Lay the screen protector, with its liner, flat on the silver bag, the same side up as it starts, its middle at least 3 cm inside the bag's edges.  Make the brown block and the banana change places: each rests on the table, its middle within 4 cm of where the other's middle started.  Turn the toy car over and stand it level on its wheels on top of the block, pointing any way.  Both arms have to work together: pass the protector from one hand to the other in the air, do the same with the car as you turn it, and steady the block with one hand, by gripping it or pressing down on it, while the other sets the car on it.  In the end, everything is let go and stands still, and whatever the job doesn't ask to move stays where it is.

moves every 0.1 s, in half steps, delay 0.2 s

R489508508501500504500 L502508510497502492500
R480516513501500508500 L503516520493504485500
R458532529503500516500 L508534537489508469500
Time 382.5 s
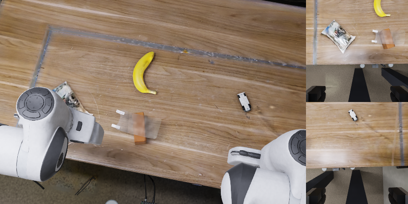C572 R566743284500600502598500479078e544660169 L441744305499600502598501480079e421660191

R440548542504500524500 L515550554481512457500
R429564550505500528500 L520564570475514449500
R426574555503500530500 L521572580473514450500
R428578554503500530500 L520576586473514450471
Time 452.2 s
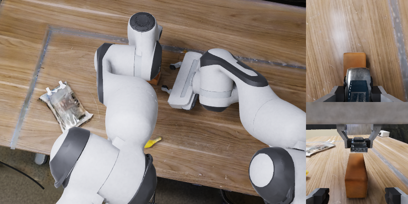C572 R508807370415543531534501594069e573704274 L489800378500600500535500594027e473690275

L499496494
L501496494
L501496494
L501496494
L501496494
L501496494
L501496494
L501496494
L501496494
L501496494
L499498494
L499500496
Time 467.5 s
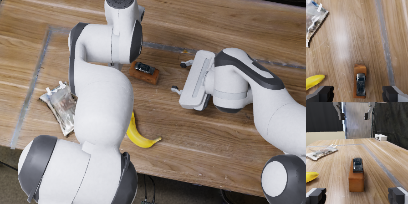C572 R516797367414542531534501594077e577695269 L476776380499600499534501594059e463678271

hold
hold
hold
hold
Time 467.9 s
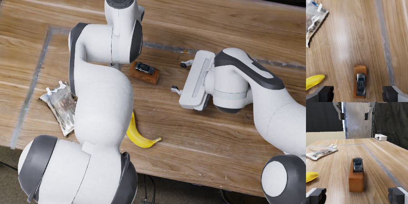C572 R516797367414542531534501594077e577695269 L476776380499600499534501594059e463678271

hold
hold
hold
hold
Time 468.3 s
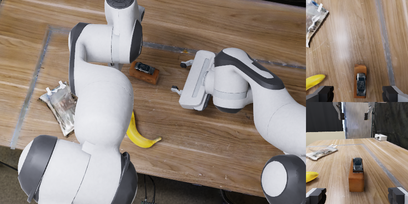C572 R516797367414542531534501594077e577695269 L476776380499600499534502594059e463678271

done
